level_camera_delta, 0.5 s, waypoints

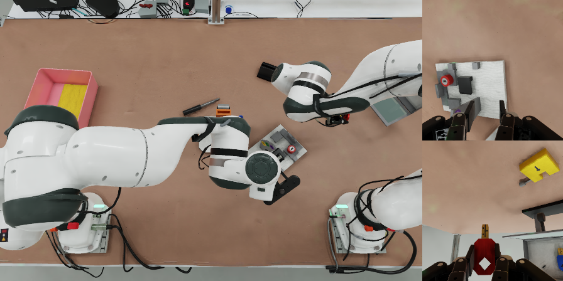R 506 866 420, 83 50 -22, 24 4 97, 30. L 193 871 225, 24 94 24, -78 34 -53, 36. Camera 1036, 0 93 36, 100 0 0

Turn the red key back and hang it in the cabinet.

R699448561502427508471 L500500500500500500499
